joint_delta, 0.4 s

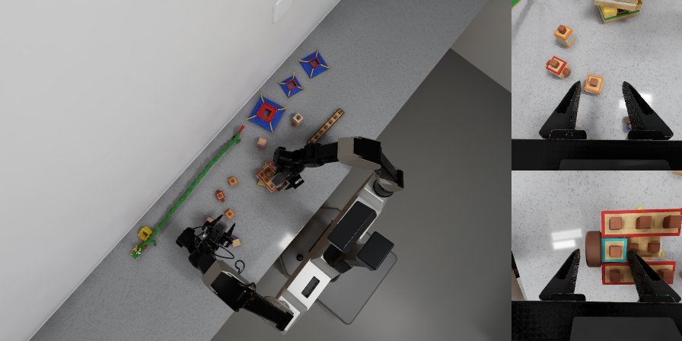R joints 34 120 -84 29 15 -43, 326 -49 85, 4 47 -88, 99 -16 -4, 66. L joints 0 122 -80 35 -54 82, 383 218 95, 11 -80 -59, -99 -11 -3, 56. Camera 294 142 1303, 11 -12 -99, -75 -67 0

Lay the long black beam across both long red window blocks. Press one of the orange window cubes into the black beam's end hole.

R443373667387483573524 L515675256745494700499
